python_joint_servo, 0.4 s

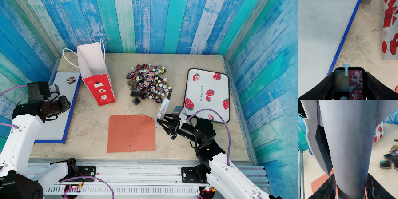R joints 25 44 12 26 -37 9, 210 -97 194, 47 88 -9, 85 -48 -22, 32. L joints 11 66 53 -45 2 -14, 289 357 149, 52 6 -85, 38 -91 16, 37. Camera -45 -38 839, 47 -1 -88, 1 -100 2
right.servo_j([0.435, 0.773, 0.201, 0.459, -0.638, 0.156])
right.gripper.move(0.032)
left.servo_j([0.197, 1.153, 0.928, -0.789, 0.038, -0.248])
left.gripper.move(0.037)

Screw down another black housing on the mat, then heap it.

right.gripper.move(0.000)
left.servo_j([0.035, 0.874, 0.706, -0.623, 0.071, -0.197])
left.gripper.move(0.035)
